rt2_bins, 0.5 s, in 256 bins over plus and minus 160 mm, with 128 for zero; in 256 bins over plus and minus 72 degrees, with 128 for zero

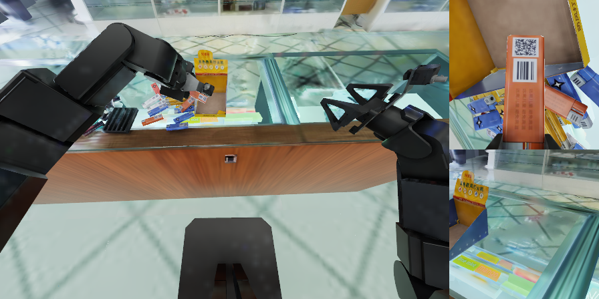R 511 -261 197, 85 52 -8, 53 -85 0, 99. L 619 143 132, 56 -10 -82, -75 35 -56, 24. Base. Camera 221 28 438, 50 -1 -87, -1 -100 0

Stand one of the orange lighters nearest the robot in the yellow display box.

0 128 128 128 128 128 128 2 162 92 129 177 123 78 221 128 128 128
